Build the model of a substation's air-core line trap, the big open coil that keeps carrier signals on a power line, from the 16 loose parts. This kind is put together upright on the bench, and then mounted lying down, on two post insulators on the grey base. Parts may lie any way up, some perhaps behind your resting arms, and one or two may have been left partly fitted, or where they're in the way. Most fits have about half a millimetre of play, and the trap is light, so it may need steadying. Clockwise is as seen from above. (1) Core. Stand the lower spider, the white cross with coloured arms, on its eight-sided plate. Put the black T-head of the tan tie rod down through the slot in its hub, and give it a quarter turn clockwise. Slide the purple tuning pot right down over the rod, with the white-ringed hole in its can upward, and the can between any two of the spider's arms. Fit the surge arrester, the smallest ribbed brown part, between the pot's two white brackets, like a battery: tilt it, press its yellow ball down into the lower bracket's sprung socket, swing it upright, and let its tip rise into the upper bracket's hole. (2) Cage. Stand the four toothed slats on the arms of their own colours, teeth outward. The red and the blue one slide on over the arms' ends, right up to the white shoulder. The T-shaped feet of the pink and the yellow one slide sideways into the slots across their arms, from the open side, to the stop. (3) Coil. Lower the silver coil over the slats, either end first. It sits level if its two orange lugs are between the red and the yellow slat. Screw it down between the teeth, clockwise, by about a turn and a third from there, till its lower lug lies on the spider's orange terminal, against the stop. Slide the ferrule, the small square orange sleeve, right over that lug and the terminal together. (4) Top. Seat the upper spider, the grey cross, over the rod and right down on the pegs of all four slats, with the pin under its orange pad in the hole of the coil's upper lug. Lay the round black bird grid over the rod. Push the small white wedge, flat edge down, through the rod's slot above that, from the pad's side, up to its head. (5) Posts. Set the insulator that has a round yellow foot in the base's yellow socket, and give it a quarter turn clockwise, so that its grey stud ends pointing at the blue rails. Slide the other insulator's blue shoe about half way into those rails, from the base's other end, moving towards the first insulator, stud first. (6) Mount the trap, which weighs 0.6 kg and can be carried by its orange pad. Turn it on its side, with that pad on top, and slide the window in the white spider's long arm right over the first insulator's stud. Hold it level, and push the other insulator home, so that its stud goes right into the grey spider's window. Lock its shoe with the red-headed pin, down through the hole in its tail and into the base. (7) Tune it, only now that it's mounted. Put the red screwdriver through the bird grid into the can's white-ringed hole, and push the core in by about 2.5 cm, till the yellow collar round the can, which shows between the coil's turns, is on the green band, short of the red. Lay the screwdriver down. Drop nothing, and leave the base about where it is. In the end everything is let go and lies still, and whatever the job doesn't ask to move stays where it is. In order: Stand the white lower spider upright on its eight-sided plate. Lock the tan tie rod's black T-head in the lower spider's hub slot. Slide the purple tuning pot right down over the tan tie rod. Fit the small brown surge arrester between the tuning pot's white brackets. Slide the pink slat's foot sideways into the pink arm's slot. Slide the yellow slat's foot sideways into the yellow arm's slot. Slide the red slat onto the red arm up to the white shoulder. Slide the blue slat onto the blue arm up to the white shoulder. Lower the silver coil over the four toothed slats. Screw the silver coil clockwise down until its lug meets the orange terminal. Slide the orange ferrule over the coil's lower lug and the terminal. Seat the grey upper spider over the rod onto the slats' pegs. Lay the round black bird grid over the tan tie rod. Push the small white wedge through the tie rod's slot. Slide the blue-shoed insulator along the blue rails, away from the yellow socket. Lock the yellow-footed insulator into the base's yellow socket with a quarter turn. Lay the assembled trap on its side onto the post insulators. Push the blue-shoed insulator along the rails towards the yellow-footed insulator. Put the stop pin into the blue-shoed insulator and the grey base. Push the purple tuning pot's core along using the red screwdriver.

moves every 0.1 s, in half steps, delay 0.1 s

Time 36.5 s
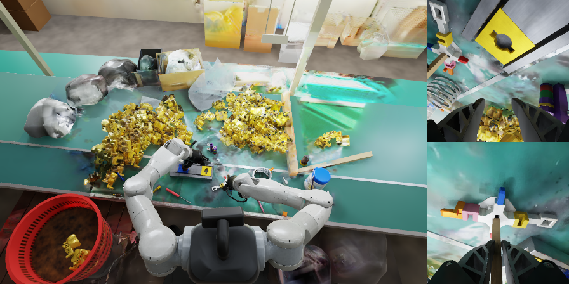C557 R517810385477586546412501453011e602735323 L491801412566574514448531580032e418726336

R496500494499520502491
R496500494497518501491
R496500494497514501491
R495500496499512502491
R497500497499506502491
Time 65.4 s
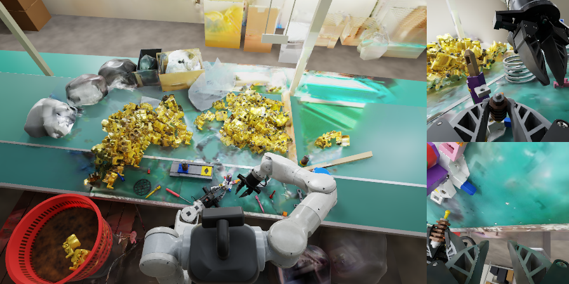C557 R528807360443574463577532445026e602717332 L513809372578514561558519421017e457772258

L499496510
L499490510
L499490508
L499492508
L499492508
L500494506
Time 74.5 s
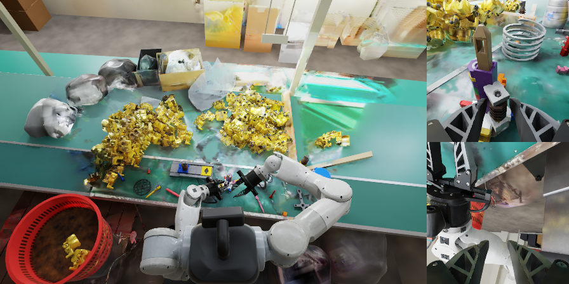C557 R517778351422549460556524421026e611712323 L515813380574550544551500414027e457775273

R472468478460528518500e513520473
R475466481458530519500e514518471
R479466487454530518500e515518469
R484464492450530517500e513518468
R488464498447530518500e513516467
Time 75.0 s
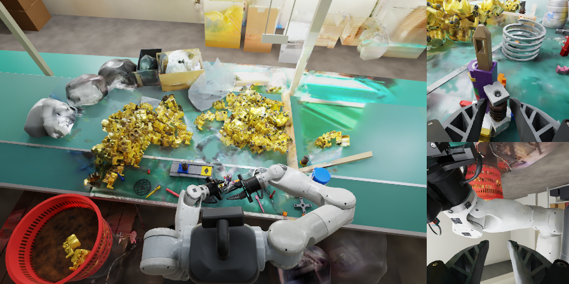C557 R510768347407520470530496405026e614717316 L515813380574550544551500414027e457775273

R496466501445530519500e514512465
R502470507443530519500e514510465
R509476511439530518500e515508463
R514480515437528517500e513504460
R520486517437528519500e513500460
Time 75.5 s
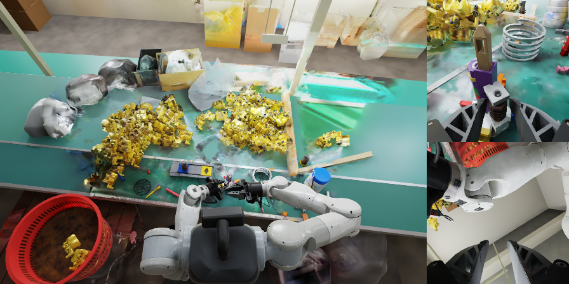C557 R510759350400493495508449414026e618719307 L515813380574550544551500414027e457775273

R525490519437528519500e513496462
R530498517435526518500e513492460
R535504516434526520500e513490462
R539510517434524520500e511488466
R542514514436522521500e511484468
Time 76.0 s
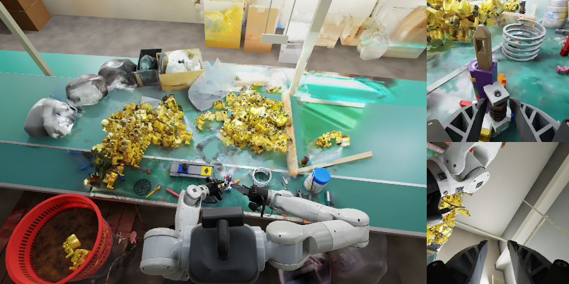C557 R518757357406482529504410457026e621718297 L515813380574550544551500414027e457775273

R545518511437524523500e508480469
R544524506435522523500e508478471
R544528502437522523500e507476473
R544528500441522524500e505474479
R544534494440520526500e504472482
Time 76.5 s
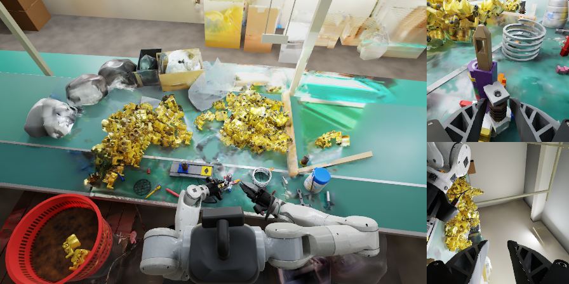C557 R530762361419488558523403511026e623712290 L515813380574550544551500414027e457775273

R545534492443522525500e503472484
R544534489446522524500e503470486
R541534484449522525500e503470491
R540534482451522526500e501472496
R536534481453522526500e500470500
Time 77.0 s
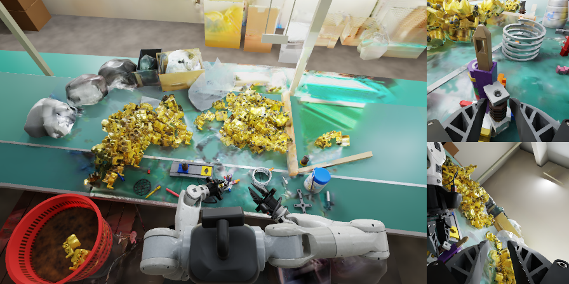C557 R543771359435504576551427547026e624705286 L515813380574550544551500414027e457775273

R537534479456522523500e499470504
R534534475459522522500e498470506
R532532475461522523500e498472506
R530530474463522521500e497474508
R530528474466522518500e497474509
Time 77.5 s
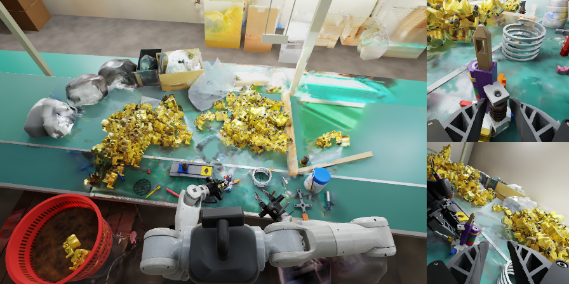C557 R553779355451522584575462554026e624698287 L515813380574550544551500414027e457775273

R525526475470520515500e497476509
R523524474472520514500e496478511
R523520476474520514500e496480511
R521520475477518513500e496484511
R518518477480516510500e496486511
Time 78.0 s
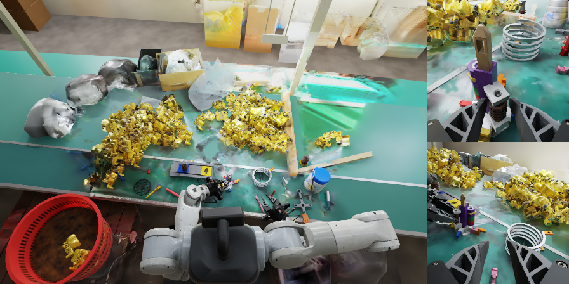C557 R560785349463538585589486544026e623692290 L515813380574550544551500414027e457775273

R513516479482514509500e496490511
R510514482487512508500e497492509
R510512484489510507500e497492508
R509508486490508505500e498492506
R506504489493504502500e498492506
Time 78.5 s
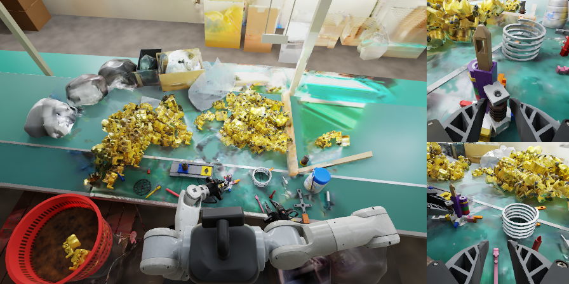C557 R564789345471547583594498534026e622690292 L515813380574550544551500414027e457775273

R503504492496502501500e499496504
Re499500502
hold
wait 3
R499512502 L491492495
R499524504 L484484490
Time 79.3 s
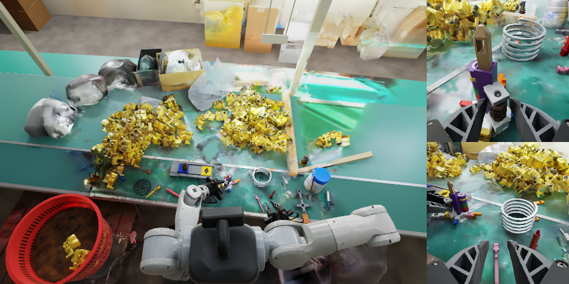C557 R565790344472549582595500533026e622691292 L515813380574550544551500414027e457774272

R501554504 L477480488
R500578506 L475478487501500503500
R501592511 L475484492509500518500
R502594513 L480490496515500530500
R499574521 L485492499525504544500
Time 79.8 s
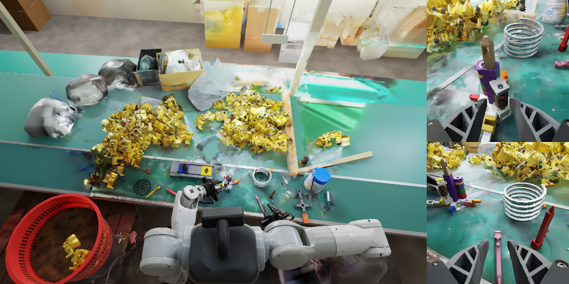C557 R563807345471549582594501533026e624707286 L509808377570555546551508414027e453774269

R497556527 L482496504531504557500
R498534525 L485500508531506565500
R500520519 L490506509529508569500
R501508511 L492504516528510568500
R501502504 L495508515526512568500
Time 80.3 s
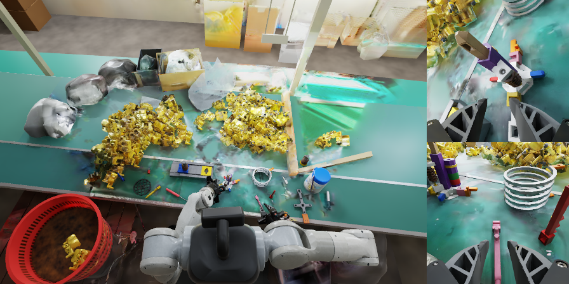C557 R562817350471549582594500533026e622720282 L504809380535571561527554421027e446774271

L495510515521510564500
L496514511514508558500
L494512513510506546500
L494512511507504536500
L497506508505504523500e521502507
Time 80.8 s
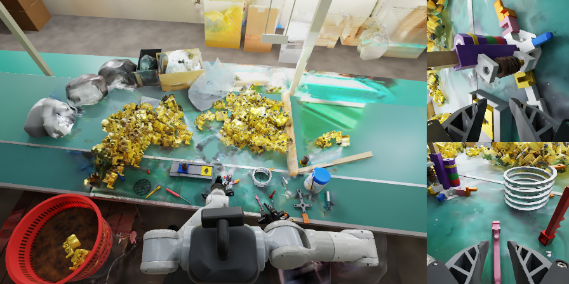C557 R562818350471549582594500533026e622720282 L502812383502571571489570430027e445774282

L501506504504502514500e520502496
L498506499500500506500
L499504497
hold
hold
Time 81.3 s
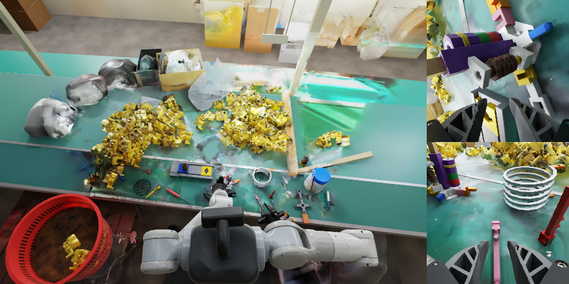C557 R562818350472549582595500533026e622721282 L501813384496569572481570431027e447774283

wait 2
R497508508
R494516517
R490526528499498502500
R489532534
R494524532
R494518523
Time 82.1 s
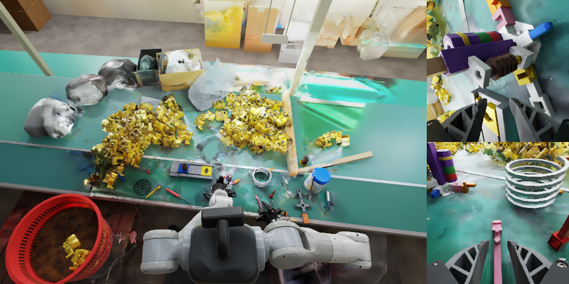C557 R560823355470549582594501534026e620727281 L501812384497569572481570431027e447774283

R495512515
R496510511
R498504506
hold
hold
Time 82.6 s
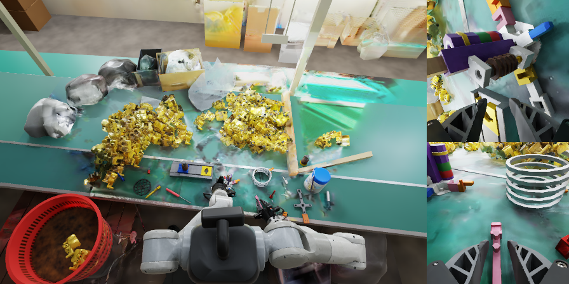C557 R559826358471549582594501533026e619731281 L501812384496569572481570431027e447774283

hold
R500500500500500500475
R500500500500500500475
R500500500500500500488
R500500500500500500494
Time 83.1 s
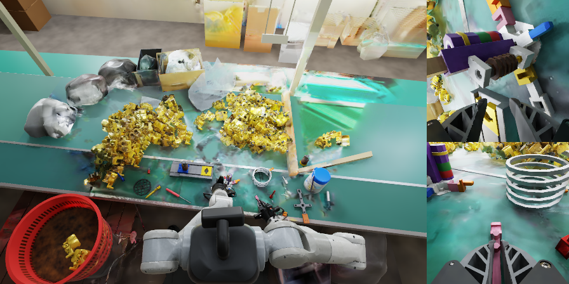C557 R559826358471549582594501533008e618731280 L501812384496569572481570431027e447774283

R500500500500500500494
R500500500500500500494
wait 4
Re494508473
Re489518446
R503502497e483522433
R505502497e477522429
R503506491e471524425
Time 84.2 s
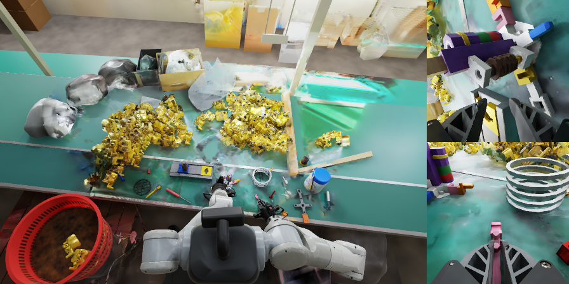C557 R559825360470548583594501533008e616734272 L501812384496569572481570431027e447774283

R505510485e464526418
R511510485e459526416
R516506489e452528416
R518506489e446528416
R520506492e440530421
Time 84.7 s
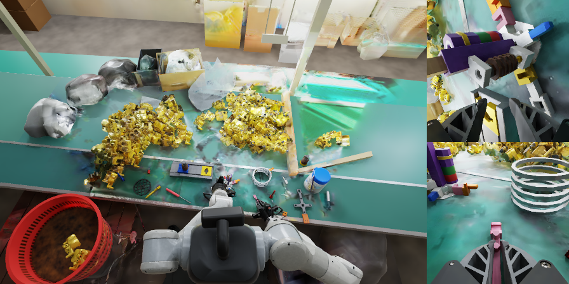C557 R557825359469548582594501535008e609740259 L501812384496569572481570431027e447774283

R519506494e444526435
R519506494
R515506492
R506506494
R504504495
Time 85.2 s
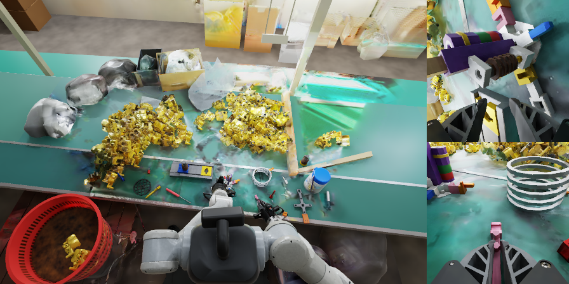C557 R559826359470549582594501534008e603743251 L501812384496569572481570431027e447774283

R505502497
hold
hold
hold
R499488497
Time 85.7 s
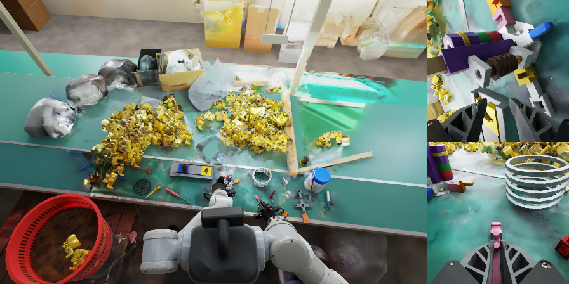C557 R559826359471549582594501533008e602743249 L501812384496569572481570431027e447774283

R499474497
R507442504499492497494
R518420508499484496494
R537396517508468488494
R554388516511454480494
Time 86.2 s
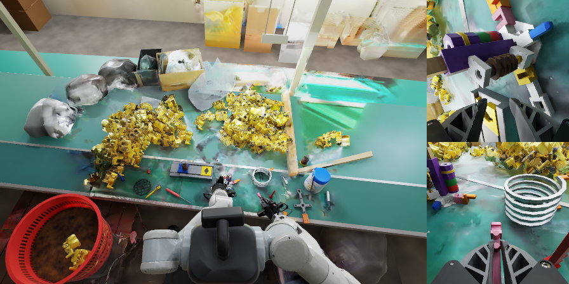C557 R562813359465550579591498542008e608735250 L501812384496569572481570431027e447774283

R561390525524446472494
R559398526534440467494
R546418532539444465494
R531426544548448465494e510502527
R504446552551452469494e514512547
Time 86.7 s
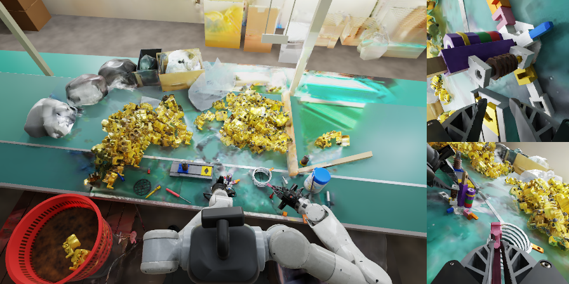C557 R574788365439543567554461574008e618717257 L501812384496569572481570431027e447774283

R488458561554454472494
R469476555556454472494
R466490552558456473494
R463500542554458476494
R465502541553462480494
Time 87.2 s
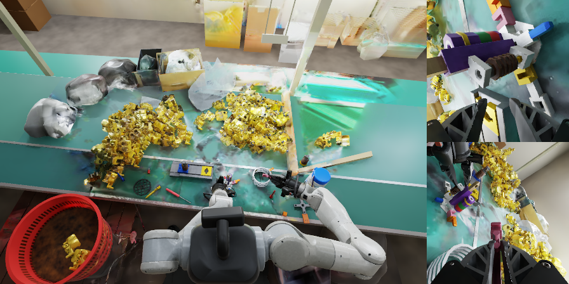C557 R568781378422529555508417555008e621721275 L501812384496569572481570431027e447774283

R466500539550466483494
R468494540546472488494
R473494535542474489494e468560546
R472498533542474489494e480528559
R472504526540472488494
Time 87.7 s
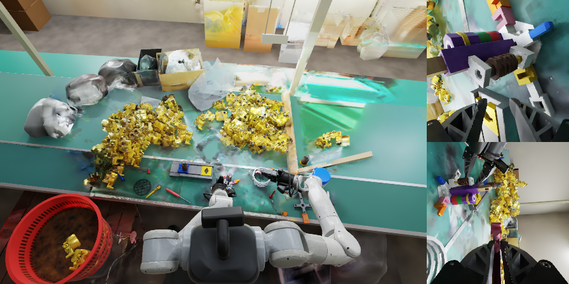C557 R560783386411522541482403513008e614739286 L501812384496569572481570431027e447774283

R471510524540472488494
R468512525547468486494
R464514526552462484494e476496589
R459518526555458481494e469490599
R458524524556454477494
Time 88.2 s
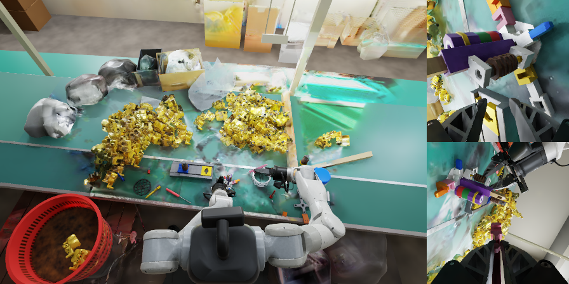C557 R551787391405521521472411464008e607743304 L501812384496569572481570431027e447774283

R454526523556452477494
R457528521557454475494
R458530519553454474494
R457532515552452471494
R453532514551450469494
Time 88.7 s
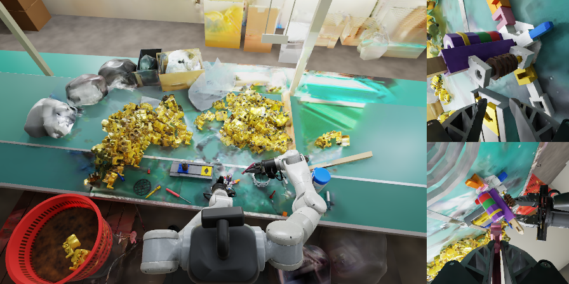C557 R540796394409541494483449416008e595741325 L501812384496569572481570431027e447774283

R454534510549450466494e473466548
R451538509546452463494e481464538
R451544502544452458494
R449540502536458462494
R454536499530464466494
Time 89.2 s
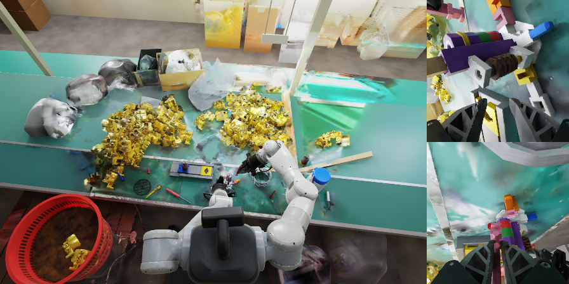C557 R529808396435574483514490401008e588735335 L501812384496569572481570431027e447774283

R467536493522476474494
R477536486515484482494e497476514
R492530485507492492494e502474511
R507520485501496496494
R506510494
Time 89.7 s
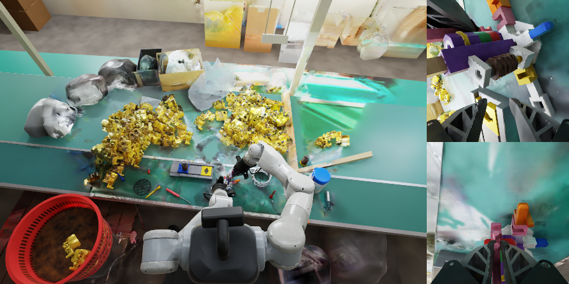C557 R523816394451586486529501404008e586731338 L501812384496569572481570431027e447774283

hold
hold
hold
hold
R497500495 L500498500504506499512
R497498491498498499494 L500496500509514499512
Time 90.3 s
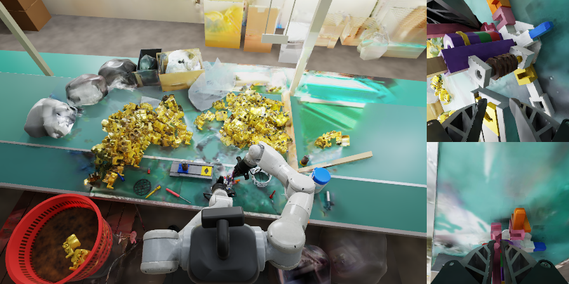C557 R523817394451586486529501404008e586731338 L501812384497569573481571432030e445774283

R499500489 L501494496519528500507
R499500491 L501488496530540499500
R499500496e504486506 L501488492535554501500
Re502484507 L500484494541562503500
R506498502 L498486493542564506500
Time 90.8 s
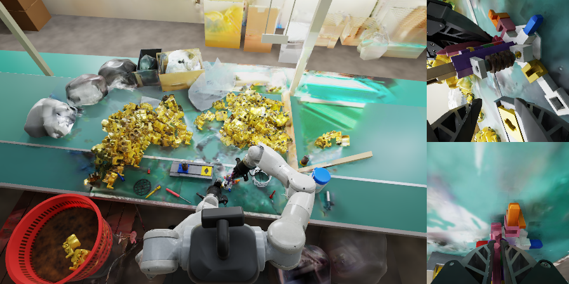C557 R522817392451586485529500404008e587730338 L502809385526548583461584463039e428770278

R504498501 L496492494542566508500
L494492498540566512500
L491492501539564515500
L496492501538566519500
L496494501535566522500
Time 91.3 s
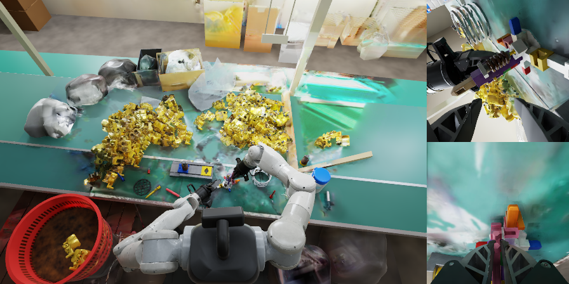C557 R523817392452586485530500404008e587729339 L503804383573523565450582527039e410759286

L496498501533564528500
L496506499533562532500
Re498490506 L498512499530562537500
Re498490506 L499516502528560543500
L500514506526554549500
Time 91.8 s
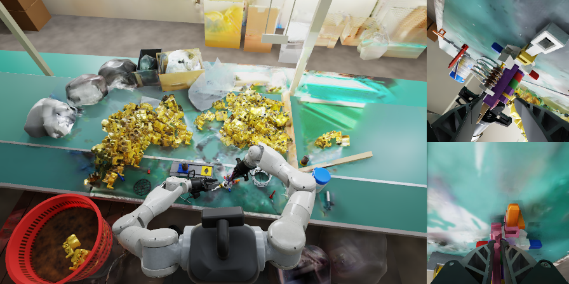C557 R523817392452586485529500404008e587729339 L503805381591535521462554575039e408751305

L501516503521550556500
L504514501519542561500
L504514501520536566500
L509514497516524566500
L511512499515512562500
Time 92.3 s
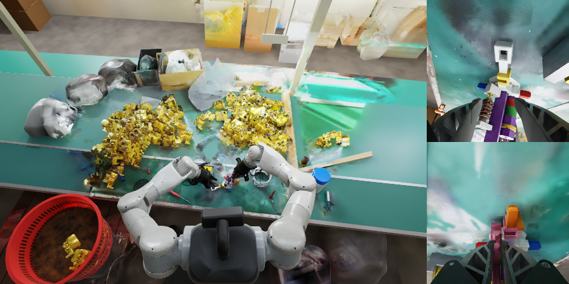C557 R523817392452586485529499404008e587728339 L502811381562579499475521595039e413740324

L510514495512504551500
L509514497509498541500
L507518498507496528500
L509518499505498516500
L505524497501498509500e515484518
